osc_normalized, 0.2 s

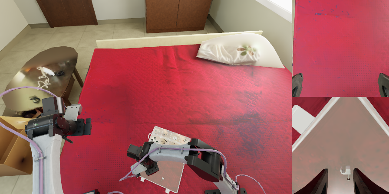R 161 47 20, -1 -4 -100, 94 34 -3, 30. L 273 353 317, 46 -1 -89, 0 -100 1, 90. Camera -67 56 907, 64 -1 -76, -6 -100 -3

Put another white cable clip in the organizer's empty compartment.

[0.005, 0.004, -0.001, 0.002, -0.004, -0.005, 0.94, 0.000, 0.000, 0.000, 0.000, 0.000, 0.000, -1.00]
